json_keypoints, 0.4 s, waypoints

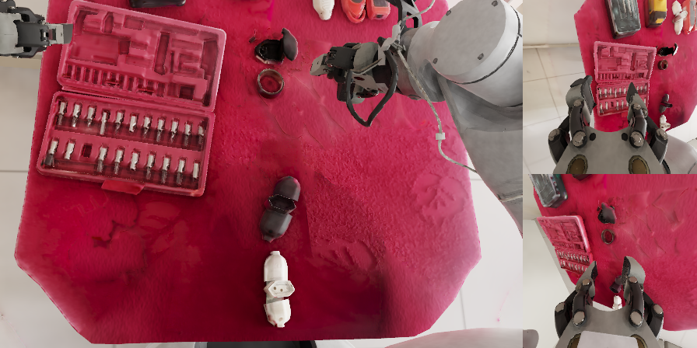R 449 -6 129, 34 36 -87, -11 -90 -42, 44. L 465 352 163, 51 -32 -80, -15 -95 28, 56. Camera 154 192 707, 25 -17 -95, -2 -99 17
{"right": {"points": [408.1, -49.6, 233.1, 452.3, 22.2, 142.0, 445.1, -35.1, 115.5]}, "left": {"points": [403.1, 390.2, 259.1, 459.0, 316.1, 174.0, 470.5, 388.3, 152.8]}}

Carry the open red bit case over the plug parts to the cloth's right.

{"right": {"points": [390.4, 80.2, 205.1, 447.4, 153.0, 122.2, 444.5, 95.5, 94.4]}, "left": {"points": [414.3, 398.8, 189.7, 465.3, 323.2, 103.3, 473.7, 393.3, 79.2]}}
